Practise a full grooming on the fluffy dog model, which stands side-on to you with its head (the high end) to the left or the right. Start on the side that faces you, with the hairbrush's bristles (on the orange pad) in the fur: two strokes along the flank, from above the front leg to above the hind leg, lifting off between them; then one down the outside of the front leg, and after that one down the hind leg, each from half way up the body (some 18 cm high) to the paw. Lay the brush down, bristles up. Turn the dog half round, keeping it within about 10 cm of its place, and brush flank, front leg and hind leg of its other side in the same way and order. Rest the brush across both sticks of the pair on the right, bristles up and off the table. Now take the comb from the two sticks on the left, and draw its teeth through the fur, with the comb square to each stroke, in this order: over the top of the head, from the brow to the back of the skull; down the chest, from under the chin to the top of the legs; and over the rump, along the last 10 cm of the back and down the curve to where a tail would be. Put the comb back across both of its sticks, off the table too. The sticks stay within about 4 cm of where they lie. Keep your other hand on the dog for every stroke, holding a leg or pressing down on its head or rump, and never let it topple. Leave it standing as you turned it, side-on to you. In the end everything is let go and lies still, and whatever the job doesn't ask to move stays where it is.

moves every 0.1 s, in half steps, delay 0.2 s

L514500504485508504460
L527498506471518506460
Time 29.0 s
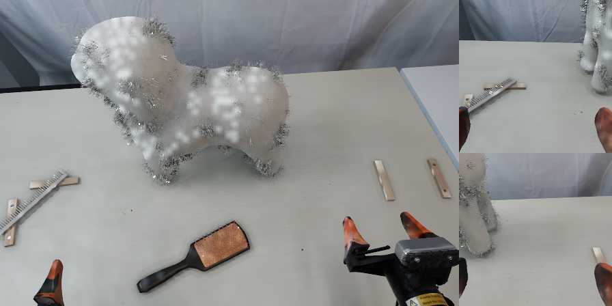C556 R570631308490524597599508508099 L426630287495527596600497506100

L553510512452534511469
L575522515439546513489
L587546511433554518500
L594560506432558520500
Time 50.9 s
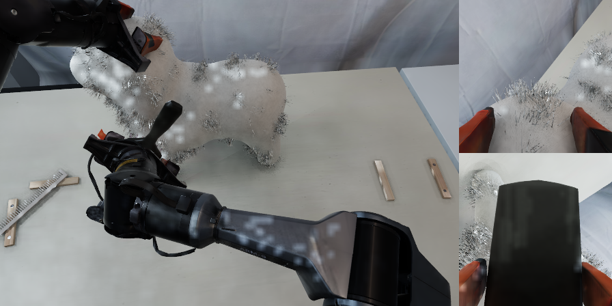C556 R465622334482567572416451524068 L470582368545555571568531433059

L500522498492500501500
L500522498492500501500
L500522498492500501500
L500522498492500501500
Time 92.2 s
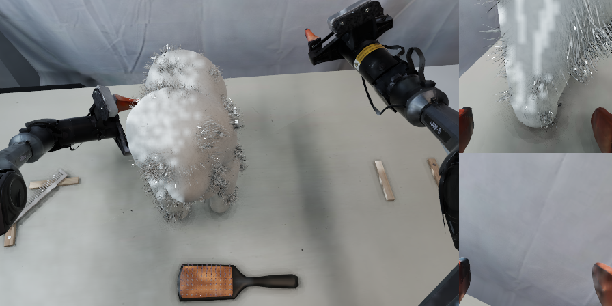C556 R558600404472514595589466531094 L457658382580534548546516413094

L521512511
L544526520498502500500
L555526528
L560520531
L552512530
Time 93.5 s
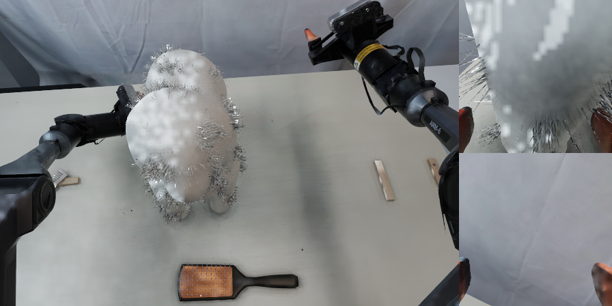C556 R558600404472514595589466531094 L468663389581534547544517412087

L501502504498496500460
L502500502498498500460
L502500502498498500460
L502500502498498500460
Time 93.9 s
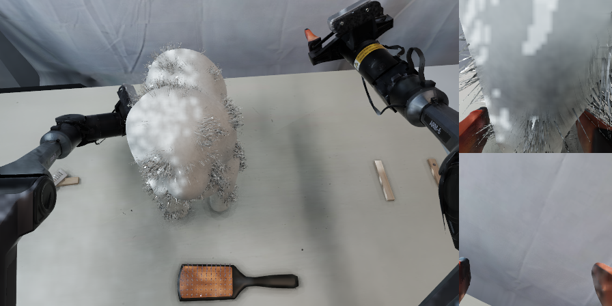C556 R558600404472514595589466531094 L469663389581534547544516412068

hold
hold
hold
hold
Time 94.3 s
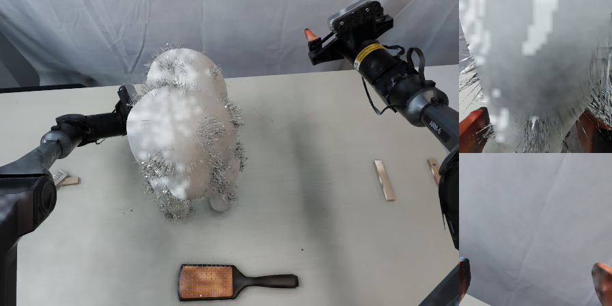C556 R558600404472514595589466531094 L469663389581534547544516412068

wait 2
L479506491498488502490
L460514484496476501490
L443510478496462501490
L433506476498456500490
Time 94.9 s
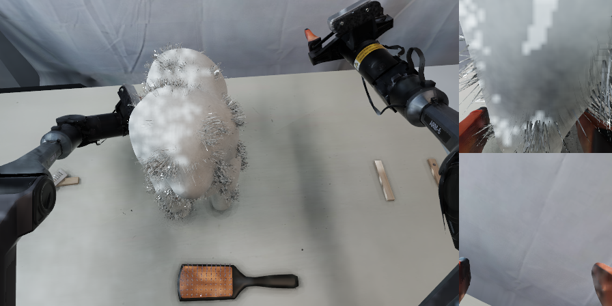C556 R558600404472514595589466531094 L468663389579535550547516413068

L423504475498450500490
L419502476500448498490
L419502474500448498490
L423502473502450498490
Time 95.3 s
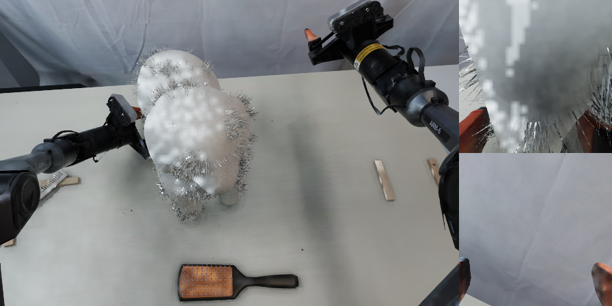C556 R558600404472514595589466531094 L462663384566536566565516426068

L432502470502452498490
L440500469502452498490
L447500464502454498490
L451502461502454498490
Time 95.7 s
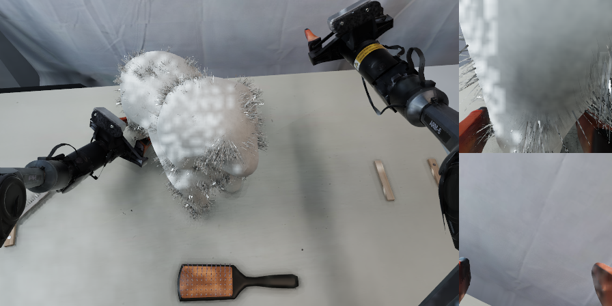C556 R558600404472514595589466531094 L452663379547536581582516445068

L453500459502454498490
L458500457502454498490
L462500456502454498490
L464500454504454499490
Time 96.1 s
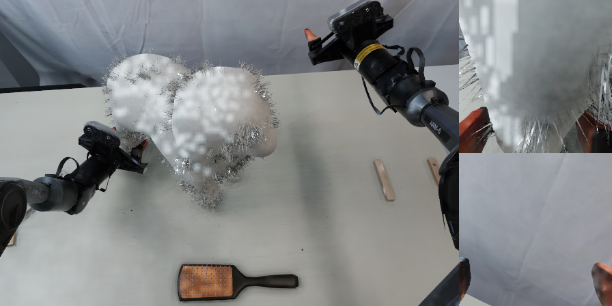C556 R558600404472514595589466531094 L447663373526536589593516466068

L469500451502454498490
L471502449502454498490
L477500450502456498490
L480496455504456499490
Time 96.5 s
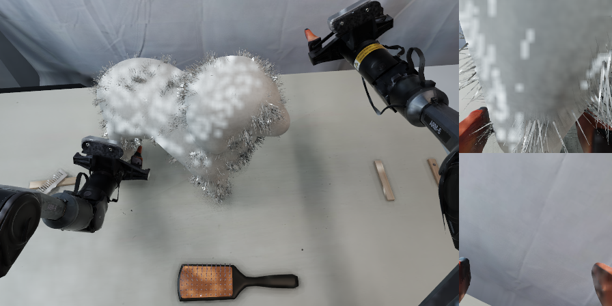C556 R558600404472514595589466531094 L444663366505536593598516489068

L483500453502456498490
L483502449500454498490
L487500448500456498490
L491500450500456498490
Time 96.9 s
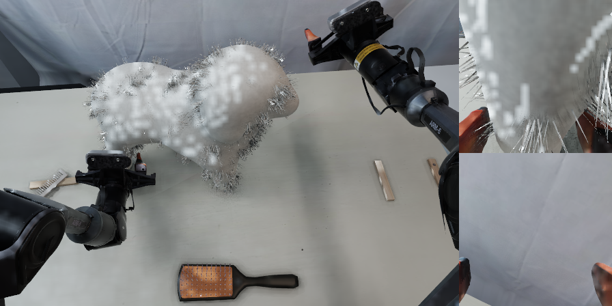C556 R558600404472514595589466531094 L444663359485536592598516510067

L493500452502454498490
L496500455502454498490
L497500465502458498490
L498500473504464501490
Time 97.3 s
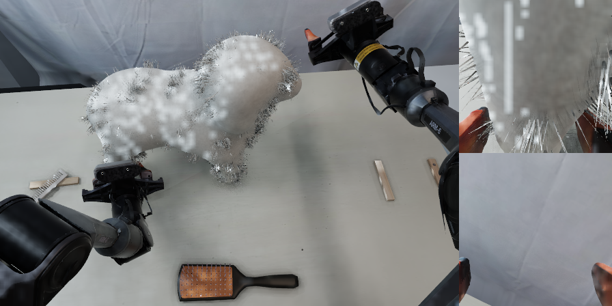C556 R558600404472514595589466531094 L446663351465536586594516531067

L494500485504474501490
L489500492504484501490
L488500498504492501528
L488498500504494501528
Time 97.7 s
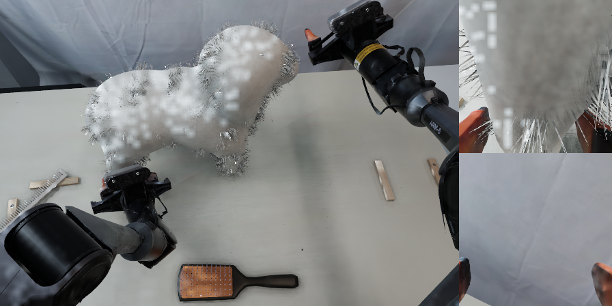C556 R558600404472514595589466531094 L447663347452536580588516545067

L488498502504494503523
L489496504501498508500
L493492505501500510500
L495490505501502508500
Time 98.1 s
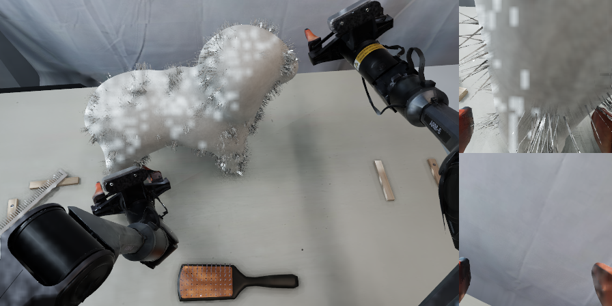C556 R558600404472514595589466531094 L446664346450537578586512549094

L495490505501502506500
L514484474
L532474446498500502500
L543470429496500497500
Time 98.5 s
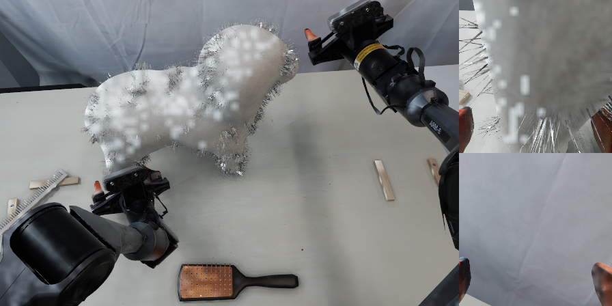C556 R558600404472514595589466531094 L446664346449536578586514549094

L543470427495500495500
L525480451
L510490473
L502496488
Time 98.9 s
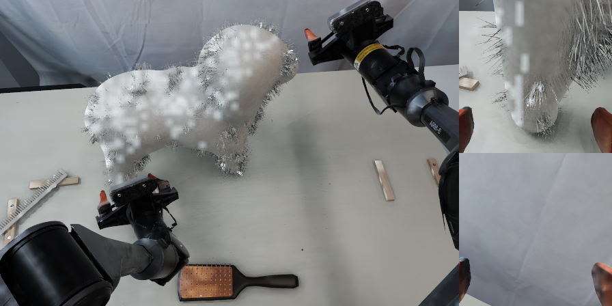C556 R558600404472514595589466531094 L452659337450537578586514549094

L499496494
L497496493
L497496493
L499498496
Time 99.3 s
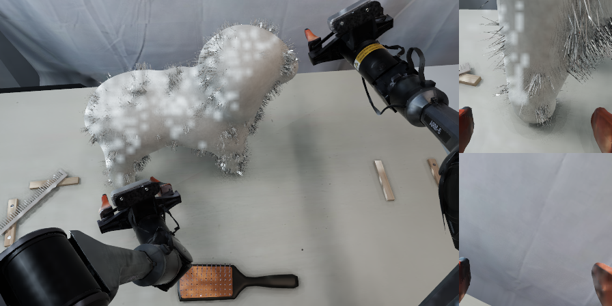C556 R558600404472514595589466531094 L453659336450537578586514549094

hold
hold
hold
R504522470491508493460
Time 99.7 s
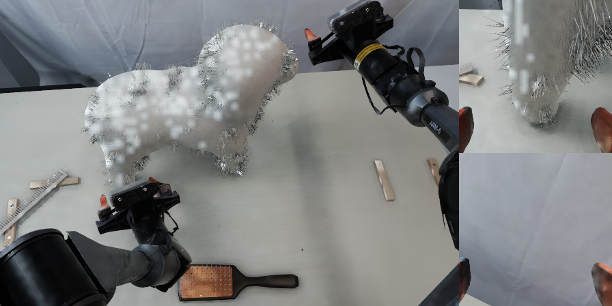C556 R558600404472514595589466531094 L453658335450538578586514549094

R510544443480516487460
R520568404466522481474
R527582383459524478494
R501582369456514480500
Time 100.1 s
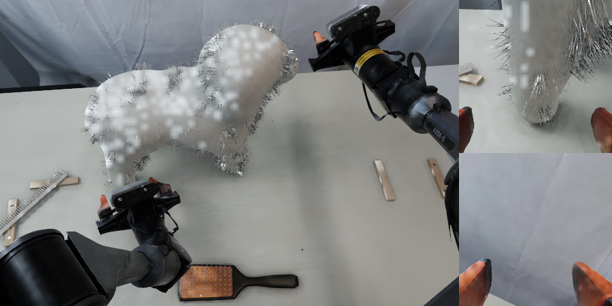C556 R558603399477520595589464529058 L453658335450538578586514549094

R467576364456502483500
R441572364457488490500
R433572363459480490500
R437578362459474490500
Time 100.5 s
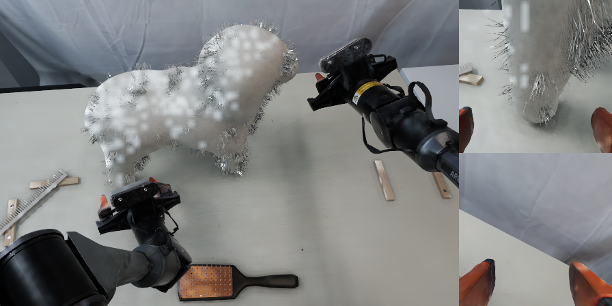C556 R557613377486542590586460532055 L453658335450538578586514549094

R442582360457470490500
R446588359457464490500
R448592357457462488500
R446596355458456486500
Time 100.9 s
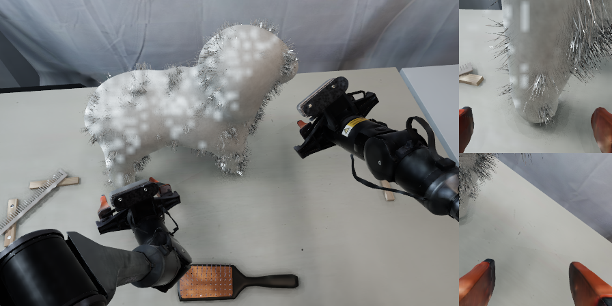C556 R546622355477560576577464552055 L453658335450538578586514549094

R446598355456452483500
R449600353456448482500
R449598349458444480500
R454594346458442480500
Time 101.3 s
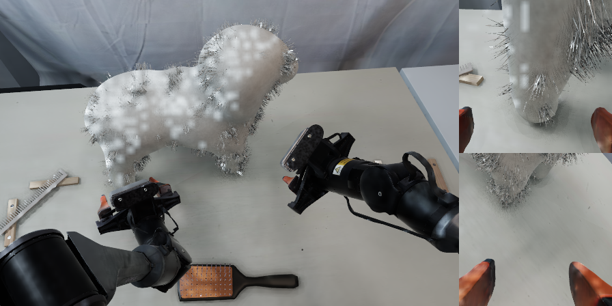C556 R537636333466577554558472576055 L453658335450538578586514549094

R458588344458440480500
R467576354462442482500
R473570363464446485500
R486558389469458487500
